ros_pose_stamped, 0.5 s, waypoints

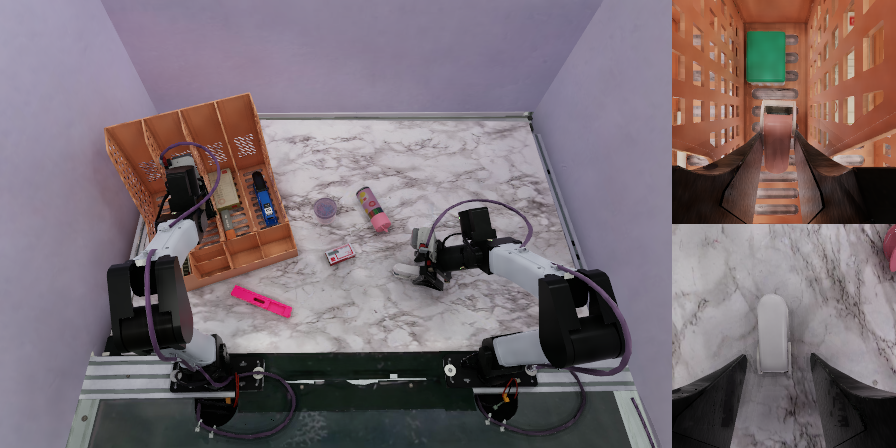R 233 -161 28, 14 77 -62, 98 -18 0, 57. L 390 382 76, 72 25 -65, 33 -94 0, 26. Camera -146 58 961, 48 -2 -88, -2 -100 2
right_pose: {position: {x: 0.2330, y: -0.1610, z: 0.0283}, orientation: {x: -0.692, y: -0.577, z: -0.332, w: 0.280}}
right_gripper: {position: 0.0569}
left_pose: {position: {x: 0.3900, y: 0.3821, z: 0.0762}, orientation: {x: -0.894, y: -0.152, z: -0.415, w: 0.072}}
left_gripper: {position: 0.0257}

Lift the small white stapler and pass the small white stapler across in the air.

right_pose: {position: {x: 0.2332, y: -0.1612, z: 0.0275}, orientation: {x: -0.693, y: -0.577, z: -0.331, w: 0.279}}
right_gripper: {position: 0.0000}
left_pose: {position: {x: 0.3900, y: 0.3824, z: 0.0761}, orientation: {x: -0.894, y: -0.152, z: -0.415, w: 0.072}}
left_gripper: {position: 0.0408}
